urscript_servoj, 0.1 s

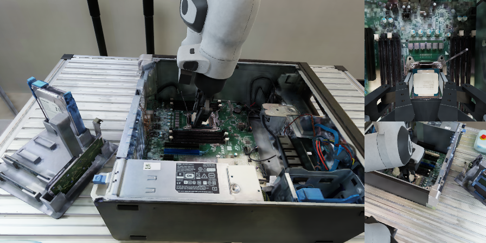R joints 4 3 8 -166 -36 165 73, 307 80 48, 0 -14 -99, -95 -31 4, 42. Camera 753 162 459, -69 -19 -70, -32 95 5
servoj([0.0652, 0.0573, 0.1426, -2.9005, -0.6207, 2.8785, 1.2797])
rq_move(128)

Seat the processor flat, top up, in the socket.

servoj([0.0784, 0.0718, 0.1556, -2.8875, -0.6026, 2.8728, 1.2868])
rq_move(249)
